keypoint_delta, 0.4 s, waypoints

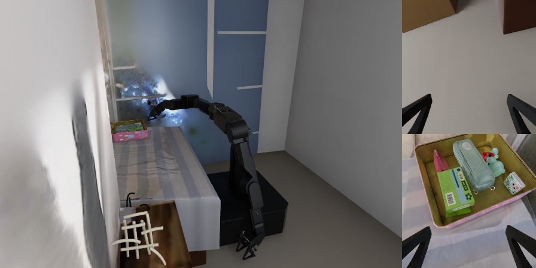R -414 635 1973, -73 68 3, 3 -2 100, 97. L 251 1288 1202, -71 58 -40, -25 32 91, 99. Base. Camera 796, 0 37 93, 100 0 0

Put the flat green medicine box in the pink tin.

R501497499498498497498497506 L500500500499501504502498496 B500500500
